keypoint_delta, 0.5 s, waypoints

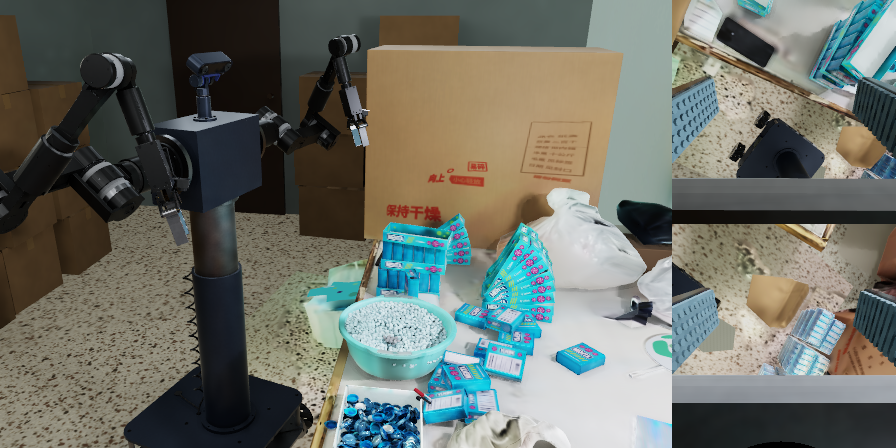R -310 425 1072, 29 95 -11, 23 -18 -96, 84. L 93 425 1968, 27 95 -13, 23 -20 -95, 84. Base. Camera 884, 0 34 94, 100 0 0

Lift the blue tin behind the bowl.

R500500500 L500500500 B524502495
